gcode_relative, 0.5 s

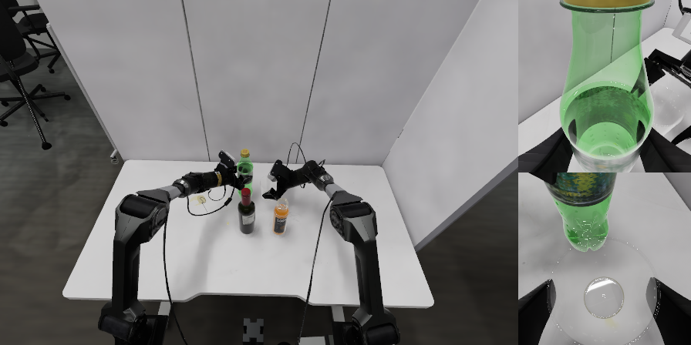R 508 -51 68, 20 66 -72, 95 -31 -2, 84. L 521 50 133, 59 -67 -45, -74 -67 3, 55. Camera -120 -18 898, 65 1 -76, 3 -100 1

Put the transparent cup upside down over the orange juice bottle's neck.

T1 G91 G1 X0.0 Y0.0 Z0.0 A0.0 B0.0 C0.0 S83.4
T2 G91 G1 X0.4 Y0.6 Z-0.3 A0.3 B0.0 C0.0 S29.8
